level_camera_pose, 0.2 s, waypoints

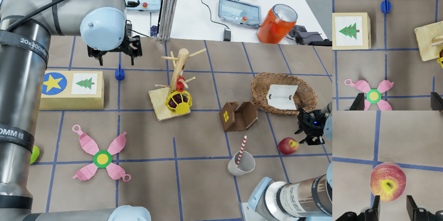R 692 836 408, 2 100 -1, -17 1 98, 40. L -71 568 489, 4 100 5, 99 -5 10, 88. Camera 954, 12 86 50, 99 -14 0
R673709352502600499483501598040 L482642372504600505599495510088

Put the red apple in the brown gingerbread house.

R675709351500600500485500599041
